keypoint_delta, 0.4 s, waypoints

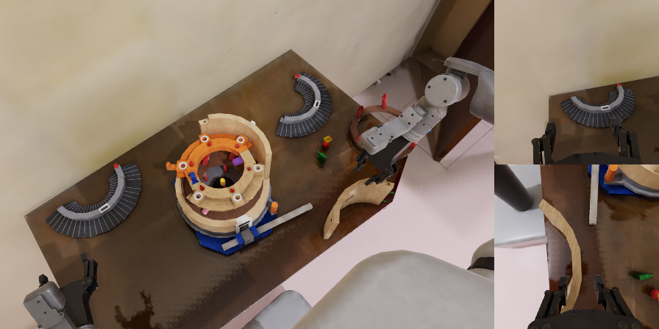R 276 741 382, -42 87 -26, -53 0 85, 34. L -348 686 149, -50 25 83, 85 1 52, 72. Camera 901, 0 88 48, 100 0 0

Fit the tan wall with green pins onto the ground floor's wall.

R483544485503500497498500504 L500500500504500502496500498
